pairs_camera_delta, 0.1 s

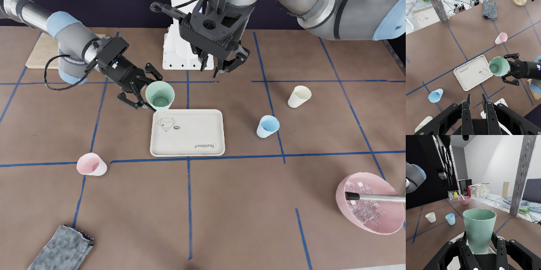R -127 -100 532, 77 60 23, -54 80 -27, 63. L 17 -160 431, -17 34 93, -87 -49 2, 32. Camera 704, 5 -41 -91

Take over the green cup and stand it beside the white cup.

R: position x=+57 y=-52 z=-6 rotation rx=-11.6 ry=+6.8 rz=-8.2 grip=-40 | L: position x=-21 y=-11 z=+0 grip=-1
